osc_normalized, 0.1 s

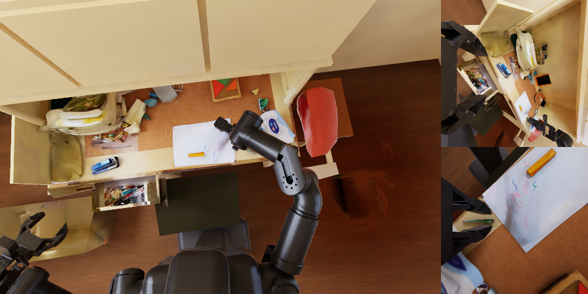R 491 -200 33, 0 0 -100, 77 -64 0, 29. L 267 539 224, 69 -41 -59, -51 -86 0, 94. Camera 279 -84 1187, 18 -2 -98, -13 -99 0

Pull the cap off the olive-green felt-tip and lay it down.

[0.002, 0.001, -0.009, 0.000, 0.000, 0.000, 0.41, 0.000, 0.000, 0.000, 0.000, 0.000, 0.000, -1.00]
